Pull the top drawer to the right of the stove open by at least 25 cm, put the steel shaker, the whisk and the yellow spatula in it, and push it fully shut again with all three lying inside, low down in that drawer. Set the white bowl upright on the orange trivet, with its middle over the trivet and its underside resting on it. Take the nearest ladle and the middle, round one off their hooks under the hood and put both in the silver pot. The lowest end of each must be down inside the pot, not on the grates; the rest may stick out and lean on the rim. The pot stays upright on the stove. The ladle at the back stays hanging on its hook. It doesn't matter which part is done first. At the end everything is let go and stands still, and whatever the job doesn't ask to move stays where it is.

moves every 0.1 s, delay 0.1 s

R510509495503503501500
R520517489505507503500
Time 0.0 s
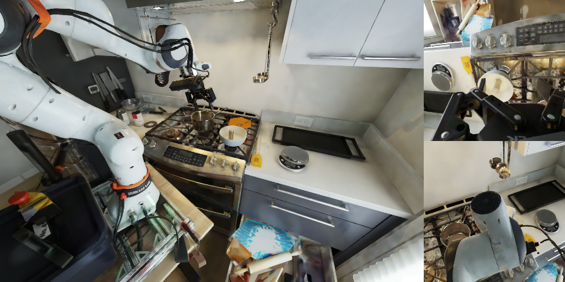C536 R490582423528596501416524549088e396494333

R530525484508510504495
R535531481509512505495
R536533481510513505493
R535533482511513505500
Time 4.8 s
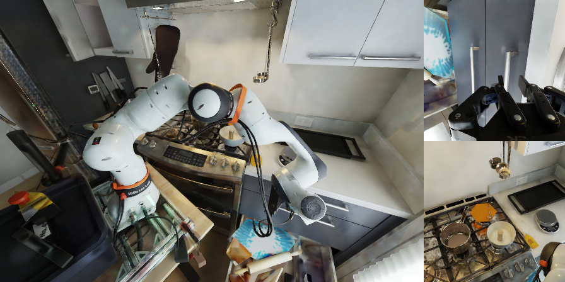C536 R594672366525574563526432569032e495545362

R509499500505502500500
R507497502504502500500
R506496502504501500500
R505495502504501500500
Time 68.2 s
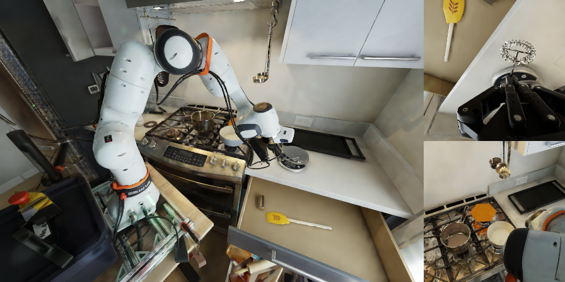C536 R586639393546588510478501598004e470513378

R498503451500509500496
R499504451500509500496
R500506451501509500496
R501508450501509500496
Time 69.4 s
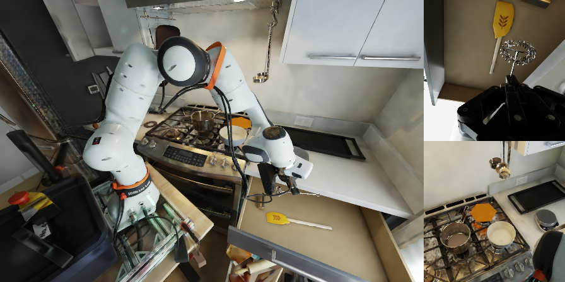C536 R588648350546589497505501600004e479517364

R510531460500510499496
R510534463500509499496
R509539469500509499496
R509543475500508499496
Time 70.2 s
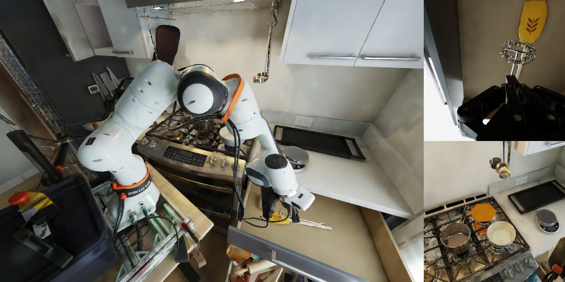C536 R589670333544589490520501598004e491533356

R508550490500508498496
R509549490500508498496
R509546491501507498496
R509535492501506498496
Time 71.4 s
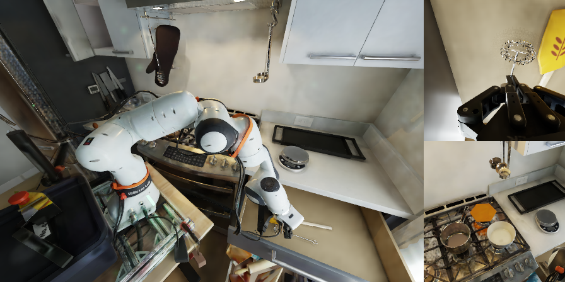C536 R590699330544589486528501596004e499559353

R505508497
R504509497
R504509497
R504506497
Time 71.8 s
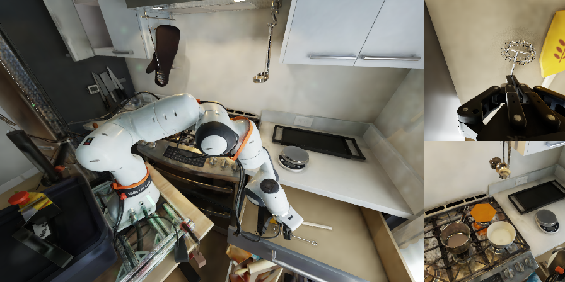C536 R590702330544589486529501596004e499561353

R504503497
R504501498
R503501498
R503500498
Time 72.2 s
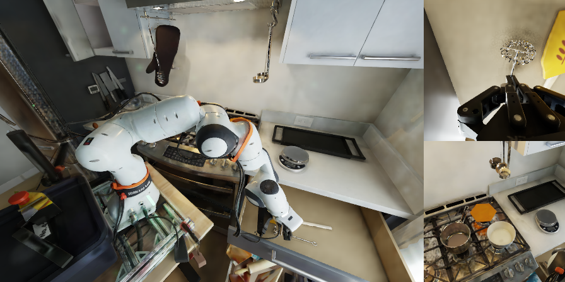C536 R591703330544589486529501596004e499563353

R502500498
R502500498
R502500498
R502500498
R502500498
R502500498
R502500498
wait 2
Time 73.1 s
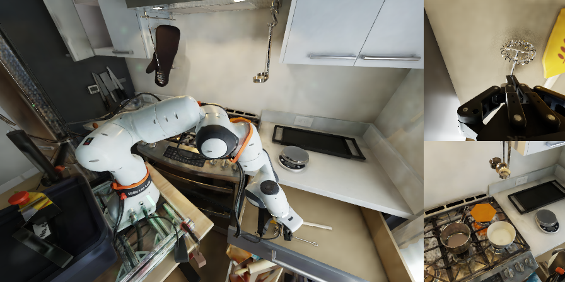C536 R591703329544589486529500596004e499563352

hold
hold
R500500501500501500526
R500500500500500500526
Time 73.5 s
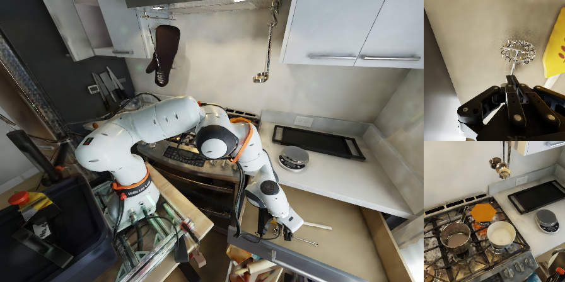C536 R591703329544588486530500596005e499563352

R500499501500500500524
R499499501500500500516
R492480502501500500507
R486461504
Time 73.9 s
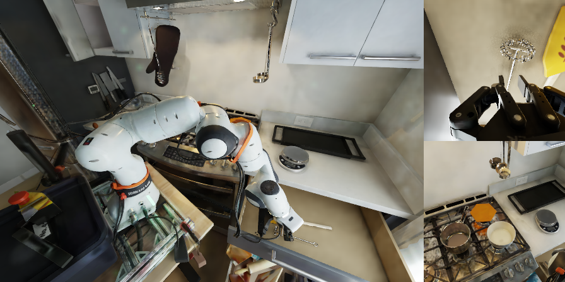C536 R592702329545588486530500595030e499562352

R481438505506499503500
R477420505511498505500
R477432505510497506500
R472428503514495508500
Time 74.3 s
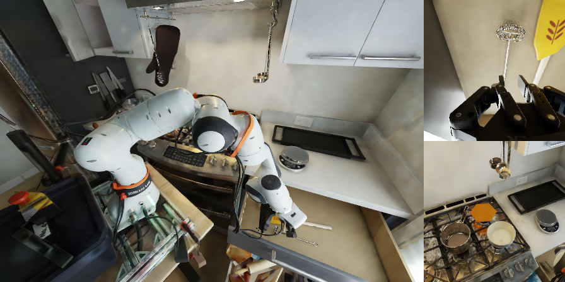C536 R593690329547588488532496595030e497552349

R467427501516494509500
R461434492520494510495
R457438482522494510495
R455455472522493509491
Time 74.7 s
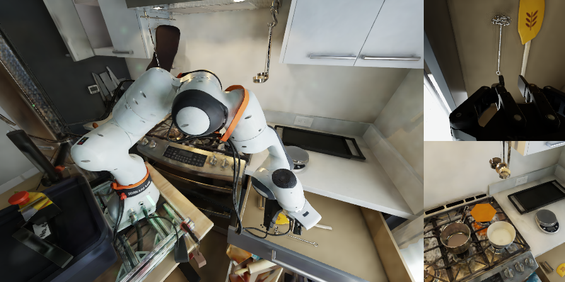C536 R590671327543590503531482593028e490534340

R455470467521494508500e463465451
R458486467519494507492
R462496469518494506500
R466500471517494505493
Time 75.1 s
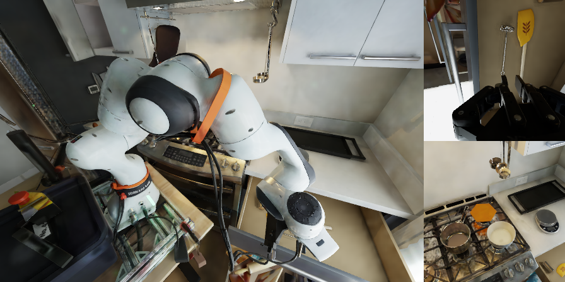C536 R581662313537590522530466589018e480524326

R473500472517495505500
R479499471518495504493
R481501468518495504495
R482505465518495503492
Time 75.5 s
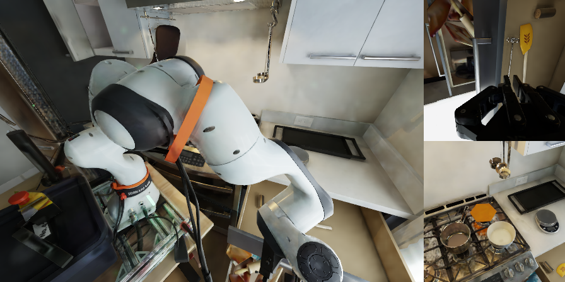C536 R572662301531588537530454583010e476525315

R483508463517495503500
R485517467517495503494
R488525471516495502500
R494536482513496501500
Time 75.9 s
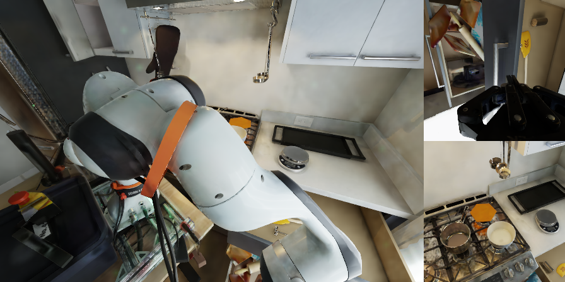C536 R565664289527582551531443576002e473532306

R499544492510496501500
R503549503506496500500
R506550510504496500500
R511543520503496499499
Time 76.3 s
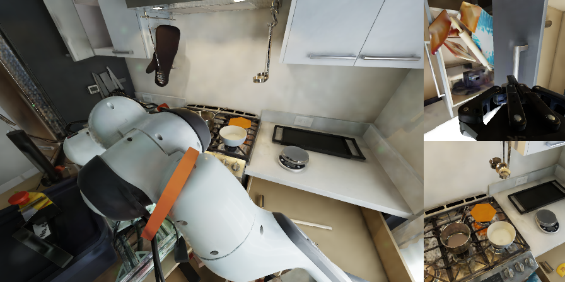C536 R563677284526578557532437571001e475545299

R515536528502497499498
R521522537501497499499
R524510544
R525502549
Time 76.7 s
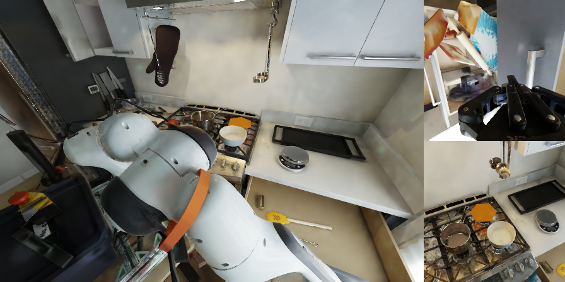C536 R565688291524577559530436570001e478554299

R525497550
R523495554
R523491562503501500499
R524490567504501500499
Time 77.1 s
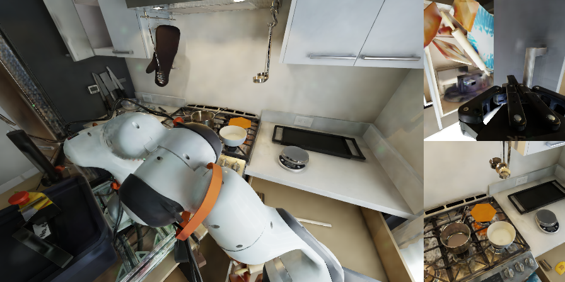C536 R571691300524579557529438573001e482555303

R524488570504501500499
R524487570504501500499
R523487568503501500499
R522487566503501500499
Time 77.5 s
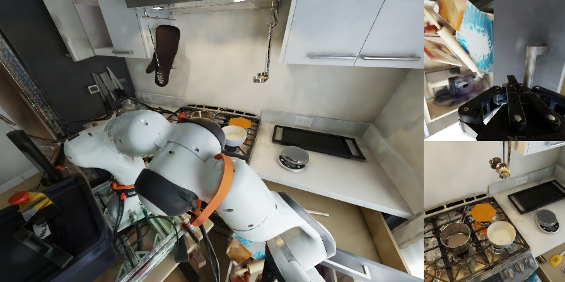C536 R577691315524578558529438573001e485555308

R521487563503501500499
R520486562503501500499
R520486561503501500499
R520486562503501500499
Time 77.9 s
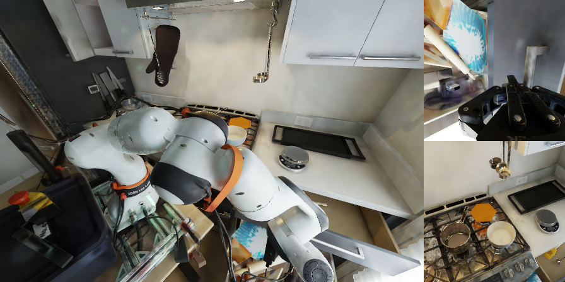C536 R583691329524579557529438573001e489555314

R521486563504501500499
R521486564504501500499
R522486565504501500499
R523487566504501500499
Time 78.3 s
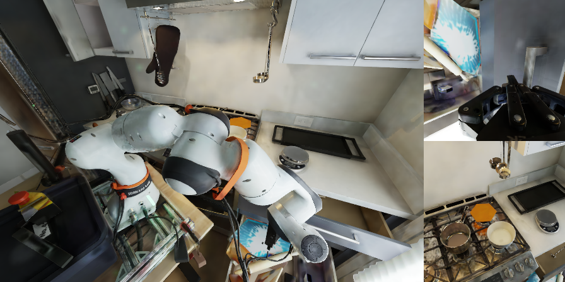C536 R588691342524579556529439573001e492555320

R524487566505500500499
R525488566505500500499
R525488565505501500499
R520489552504501500499
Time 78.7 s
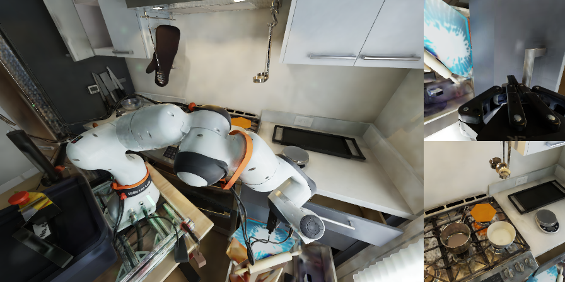C536 R593690356523579557529439573001e494557326

R519488548504501500499
R517488543504501500499
R514489534504501500499
R513490532504501500499
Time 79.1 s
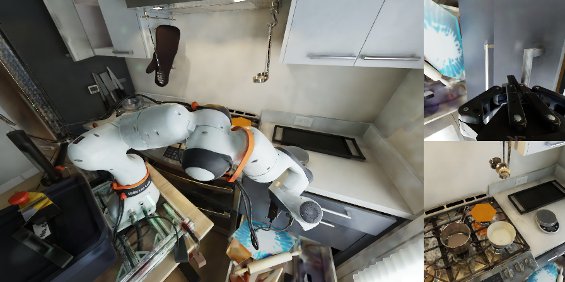C536 R597689366523579557529438573001e496559332

R512490531503501500499
R512490530503501500499
R511490528503501500499
R510489527503501500499
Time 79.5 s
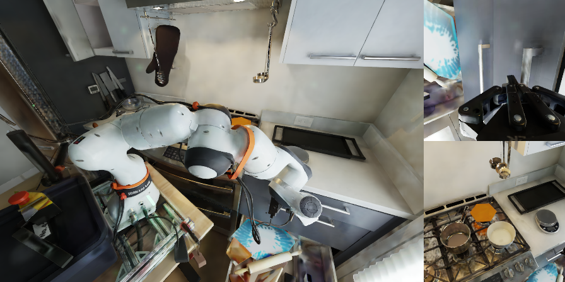C536 R599689370523578557529438573001e497559334

R510488526503501500499
R510488526503501499499
R510488526503501499499
R510488527503501500499
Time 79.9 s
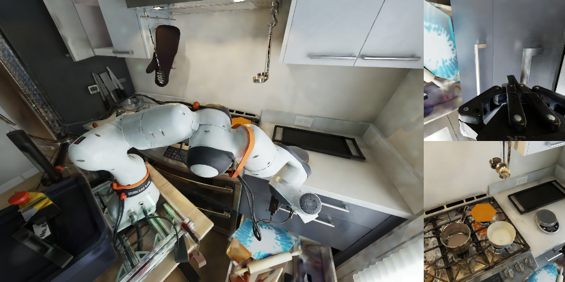C536 R600688373524578557529438573001e497560335

R509488525503501500499
R508488524504500500499
R508488523504500500499
R508488523504500500499
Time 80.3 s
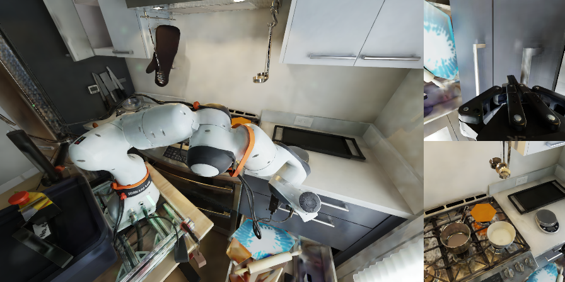C536 R601688373524579557529438573001e497560336

R508488523504500500499
R508488523504500500499
R508488524504500500499
R508488524504500500499
R508488523504500500499
R502484511504500500499
R497480498504500500499
R491475485504500500499
R485472472503500500499
R473460469501499501499
R461452471499499503499
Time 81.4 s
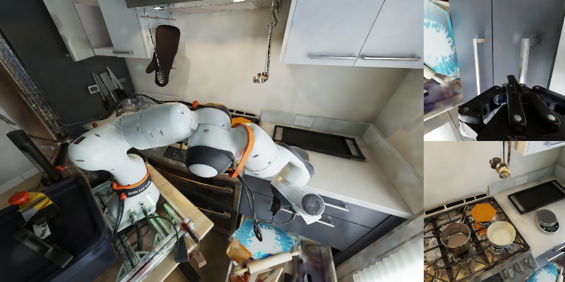C536 R602685368526578557531437572001e497557334

R451438489496499505499
R445427505494499506499
R450443511494499506499
R448441514492501508499
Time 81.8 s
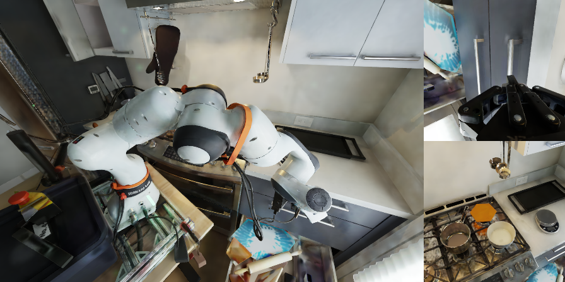C536 R598669365526579555531439573001e492542333

R446441514490503508499
R441439517487504509499
R437436521485504509499
R445453513487503507514
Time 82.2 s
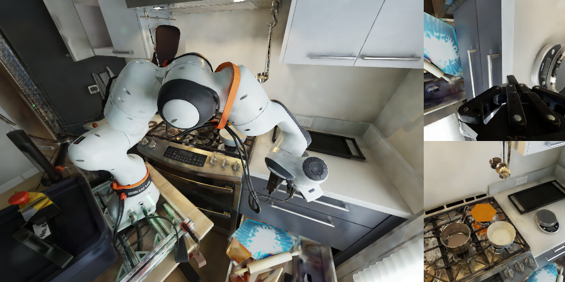C536 R590652372522584550535445576001e484525340

R445460513488504507507
R444467513488504507500
R444473515487504507500
R446474518488504506500
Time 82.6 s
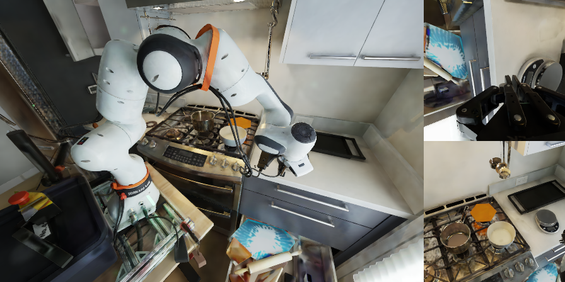C536 R580638381519589541540455580008e474511350

R448477521488504505509
R449479520489504505509
R450482519489504505512
R452484519489504505505
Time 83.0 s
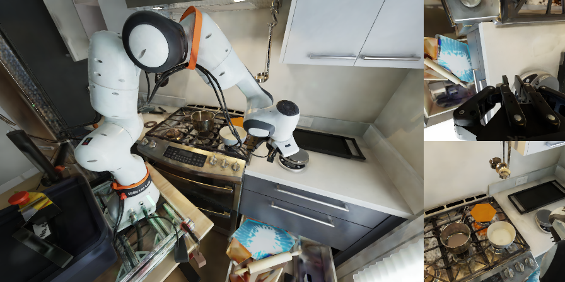C536 R569631392515593532544464582018e465504357

R453485520490504505509
R453485521490504505505
R453486521491504505508
R452486520491503505500
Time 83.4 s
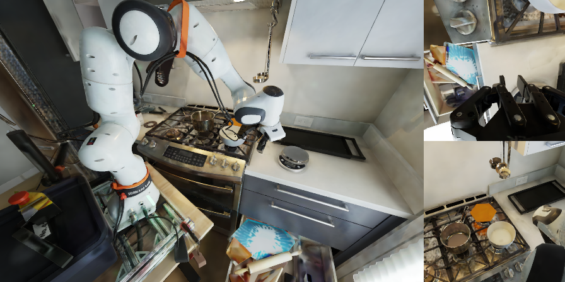C536 R560627403513596524548473584028e457499362

R451487519491503506507
R451488519491503506500
R452491519492503505506
R452493520493503505500
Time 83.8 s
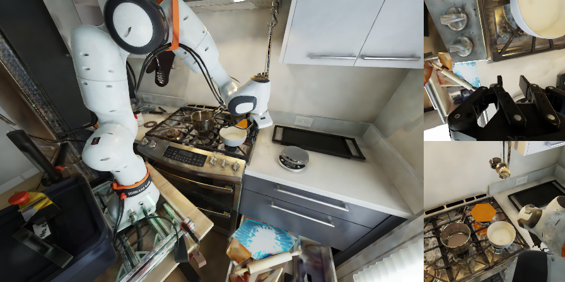C536 R550623414510598517550480584035e451497365

R452497520494502504500
R452499520495502504500
R452502520496501503500
R452504519496501503500
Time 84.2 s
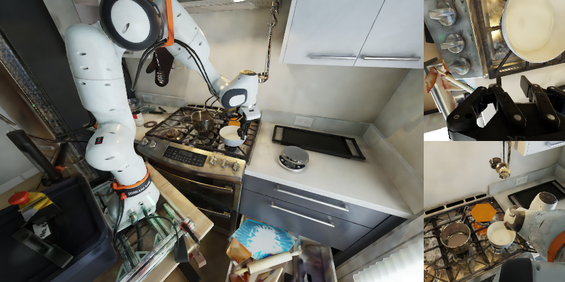C536 R540622425508599514552484584038e447495367

R463504508496501502500
R467504506497501502500
R471504504497501501500
R472505504
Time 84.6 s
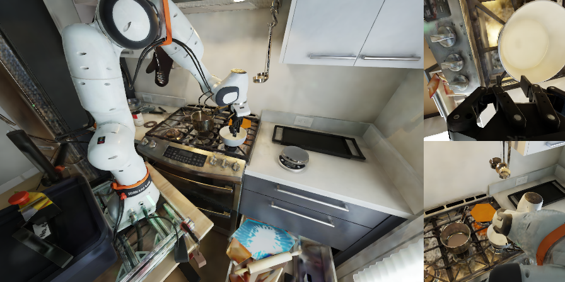C536 R531623433507599512552486584038e444495369

R476504500
R478503499
R481503497
R482502497
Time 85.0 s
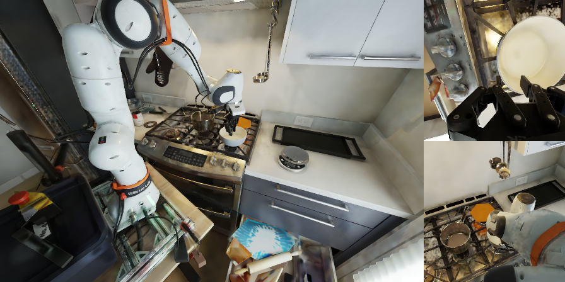C536 R526624437506599512553487584038e444495370

R483502496
R484502496
R485502495
R485502494
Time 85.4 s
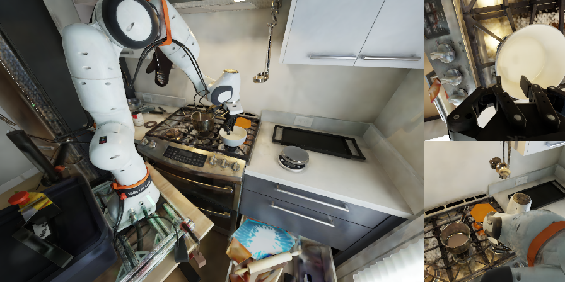C536 R523624440506599512553487584038e443495370

R486502493
R488502492
R489502490
R491502489
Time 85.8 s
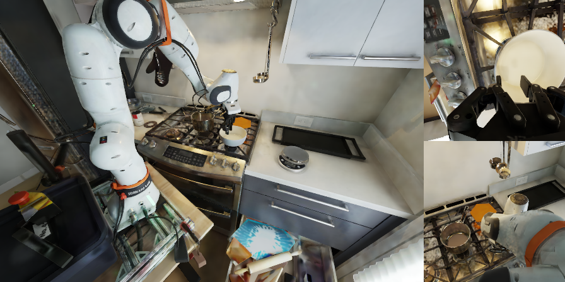C536 R522625442506599512553487584038e443495371

R491502488
R492501488
R492501488
R492501488
R492501488
R492501488
R493500489
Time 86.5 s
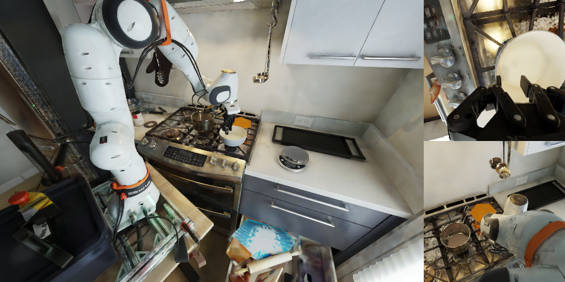C536 R521625441506599511553488584038e442495371

R495499492
R498499495
R500499497
hold
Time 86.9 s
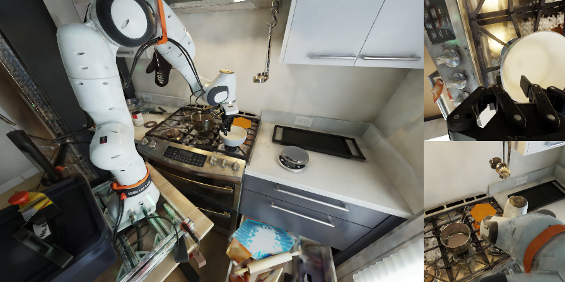C536 R519625439506599510553488584038e441494370

R502501500
R502501501
R502501501
R502501501
R502501501
R502501501
R502501501
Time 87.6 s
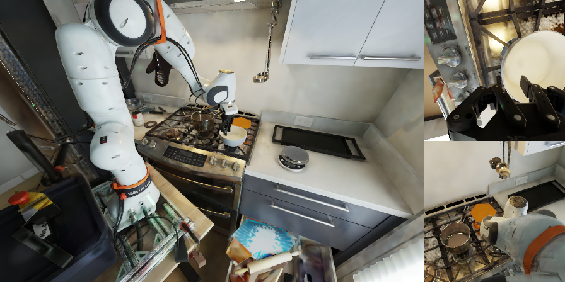C536 R519625439507599510553488584038e440494370

R502501501
R502501501
R501501502
R501501502
R501501502
R501501502
R499513499
R498523496
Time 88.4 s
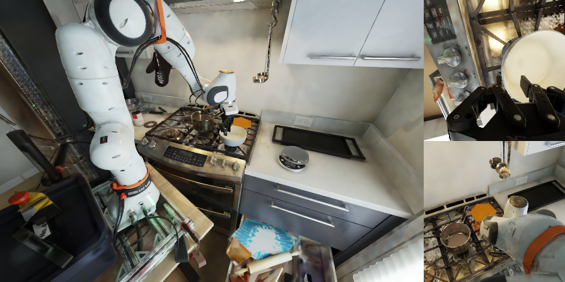C536 R519625438507599510553488584038e440494370

R496528495
R497531495
R498528497
R499523499
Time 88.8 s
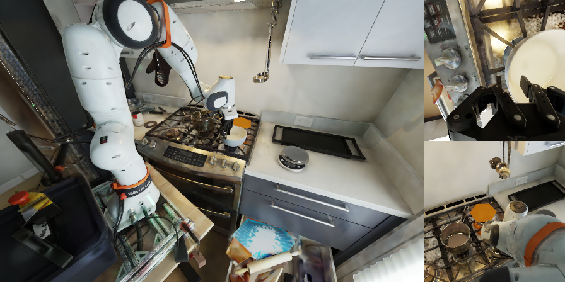C536 R519631437507599510553488584038e444495371

R500519500
R499515501
R500513501
R500512501
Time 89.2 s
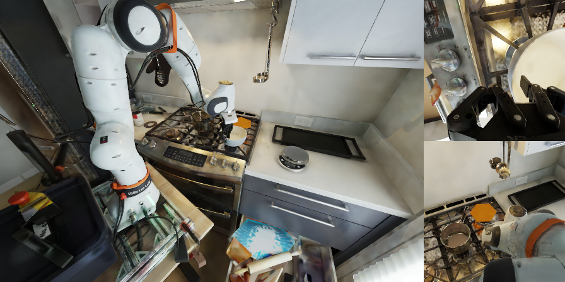C536 R519637437506599510553488584038e447497373

R500512501
R500512501
R500509501
R500507501
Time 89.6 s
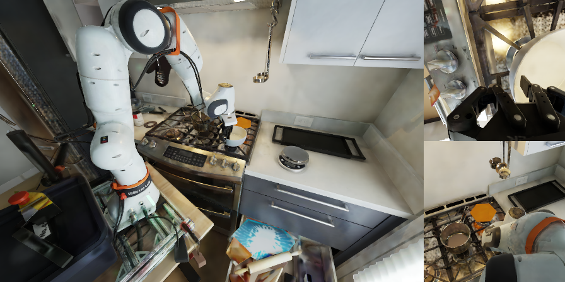C536 R519639437507599510552488584038e449498373

R501504501
R501502501500501500461
R501502501500501500461
R501502501500501500464
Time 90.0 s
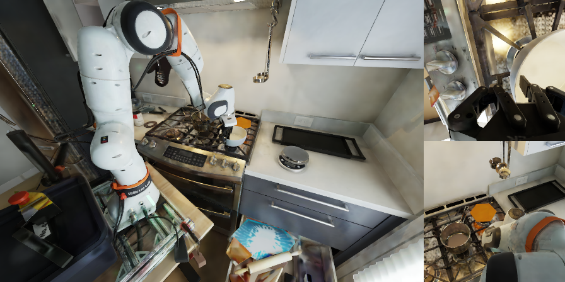C536 R519640437507599510553488584031e450498374

R501502500500501501473
R501502500500500501482
R500502500500500501492
R500502500500500501495
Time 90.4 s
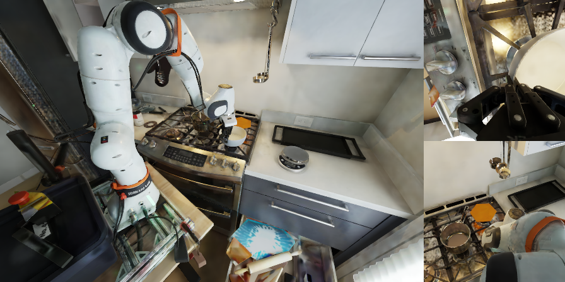C536 R519640438507599510553488584005e450498374

R500502500500500501495
R500502500500500501495
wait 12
R500483502
R500465504
R505460517
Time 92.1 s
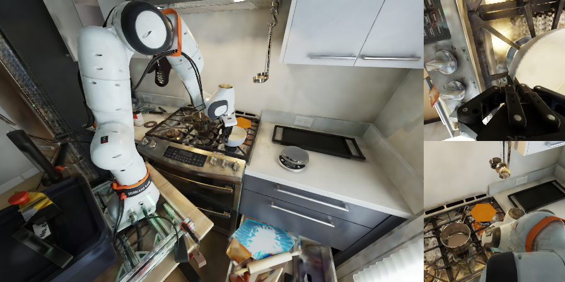C536 R519640438506599510553489584005e449498374

R510458530
R513466541
R514476546
R515486549
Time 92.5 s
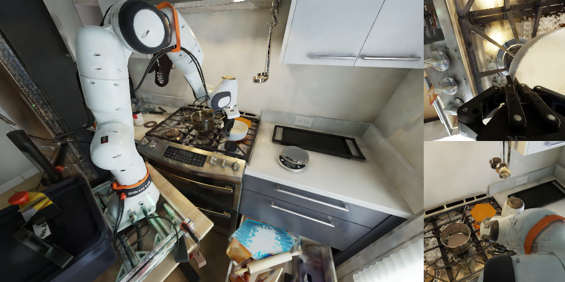C536 R522632445505599510552489584005e449498374

R517493551
R519496552
R521496552
R522495552
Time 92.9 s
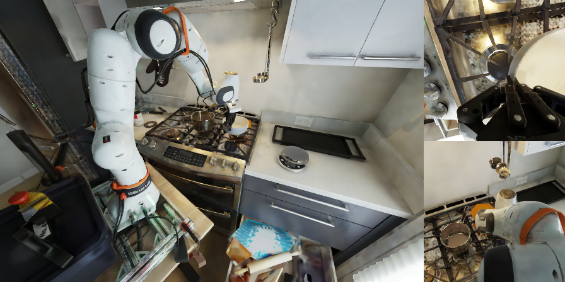C536 R525630459505599511552488584005e454502379

R523494552
R523493552
R524493552
R524492552
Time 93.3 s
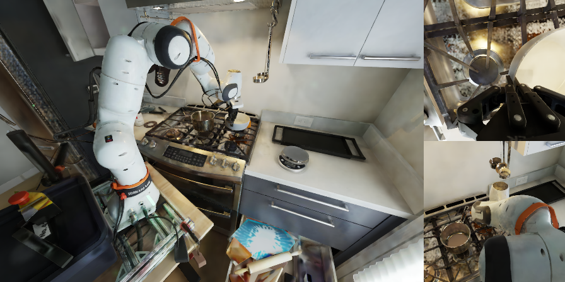C536 R530631472504599511552489584005e460509385

R524492552
R524493553
R523494551
R519494540
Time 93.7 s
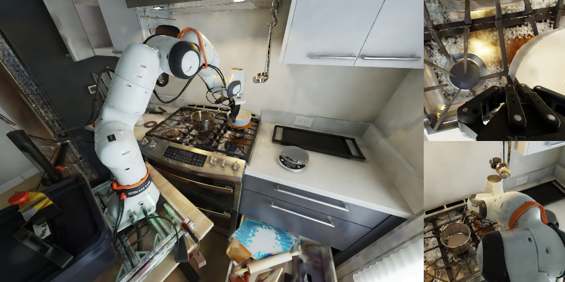C536 R535631486504599511552489584005e465517392

R516500532499501497495
R514504525499501497495
R512506521499501497495
R509505518
